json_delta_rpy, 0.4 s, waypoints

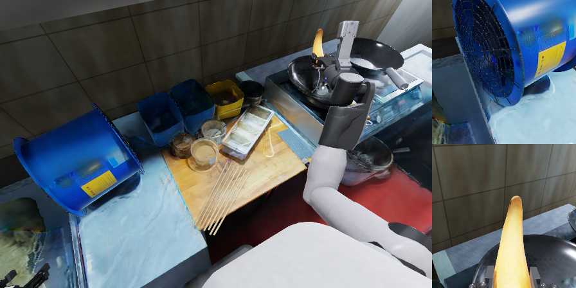R 532 -632 337, 80 -57 -20, -58 -82 0, 40. L 361 433 184, 73 -30 -61, -36 -93 3, 70. Camera 113 58 746, 51 -29 -81, -49 -87 0

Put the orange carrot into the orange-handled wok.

{"right": {"position": {"x": 93.6, "y": -8.5, "z": -47.4}, "rotation": {"roll": 8.7, "pitch": 5.9, "yaw": -3.7}, "grip": 0.00}}
